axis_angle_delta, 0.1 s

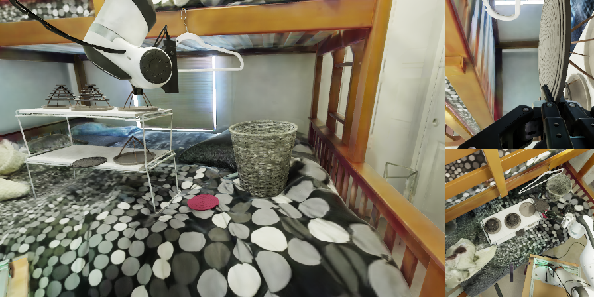R 333 -489 588, 99 -16 -4, -3 5 -100, 5. Camera -498 -238 587, 77 -56 -31, -60 -80 -2

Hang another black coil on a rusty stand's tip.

position: 1.4 0.1 0.0; rotation: 0.32 0.15 -0.94 1.4; gripper: 0.0
